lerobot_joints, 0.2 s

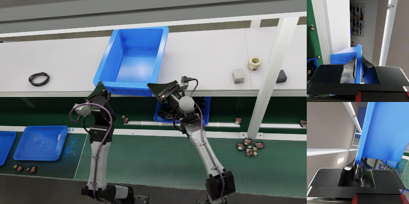R joints 26 87 92 15 -19 96, 365 52 540, 65 69 32, 23 22 -95, 15. L joints -4 76 104 -30 -41 -91, 373 287 539, 80 60 -1, 1 1 100, 15. Camera -248 -185 1340, 54 22 -81, 12 -98 -18
{"right_j1.pos": 26.3, "right_j2.pos": 86.7, "right_j3.pos": 91.7, "right_j4.pos": 14.8, "right_j5.pos": -19.4, "right_j6.pos": 95.6, "right_grip.pos": 17, "left_j1.pos": -3.9, "left_j2.pos": 75.7, "left_j3.pos": 104.3, "left_j4.pos": -29.6, "left_j5.pos": -40.6, "left_j6.pos": -90.9, "left_grip.pos": 17}

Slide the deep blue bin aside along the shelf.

{"right_j1.pos": 29.9, "right_j2.pos": 91.3, "right_j3.pos": 95.6, "right_j4.pos": 11.5, "right_j5.pos": -14.4, "right_j6.pos": 94.8, "right_grip.pos": 0, "left_j1.pos": 2.3, "left_j2.pos": 75.0, "left_j3.pos": 103.9, "left_j4.pos": -28.9, "left_j5.pos": -34.9, "left_j6.pos": -90.2, "left_grip.pos": 0}
